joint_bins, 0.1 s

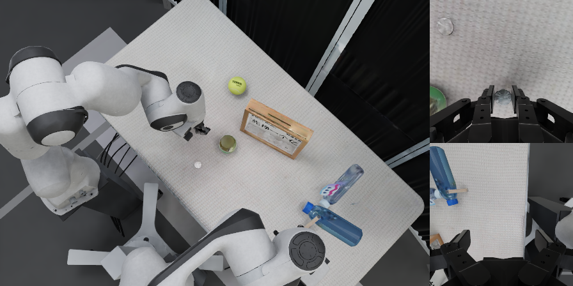R joints -7 -44 -13 -148 -9 106 30, 302 -380 344, 2 1 -100, -100 0 -2, 85. L joints -18 10 -2 -148 1 158 105, 412 93 50, 0 0 -100, -15 99 0, 23. Camera 175 -276 1430, 18 19 -97, 73 -68 0

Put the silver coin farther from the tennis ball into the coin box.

128 128 128 128 128 128 128 255 128 128 128 128 128 128 128 1
